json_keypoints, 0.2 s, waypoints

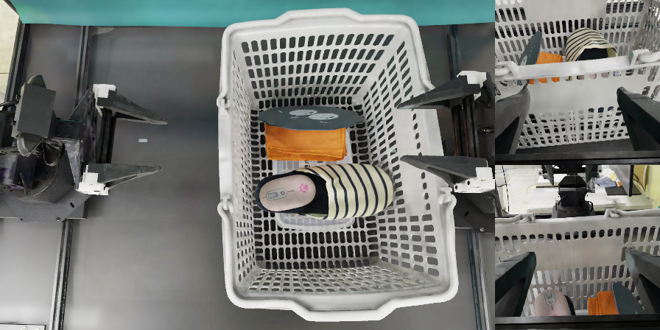R 6 -188 333, 3 100 -1, 100 -3 0, 63. L -5 158 297, -1 -98 -18, -100 2 -3, 64. Camera -157 0 799, 24 5 -97, 3 -100 -4
{"right": {"points": [2.7, -308.3, 334.1, -35.4, -187.2, 332.8, 47.7, -189.6, 332.9]}, "left": {"points": [-3.8, 276.2, 318.8, -46.9, 159.0, 295.6, 36.6, 157.6, 297.8]}}

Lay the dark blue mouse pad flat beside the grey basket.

{"right": {"points": [3.1, -314.0, 368.2, -35.2, -193.5, 356.7, 47.9, -195.8, 356.3]}, "left": {"points": [-7.1, 240.7, 343.6, -52.3, 128.0, 306.1, 31.1, 123.9, 311.1]}}
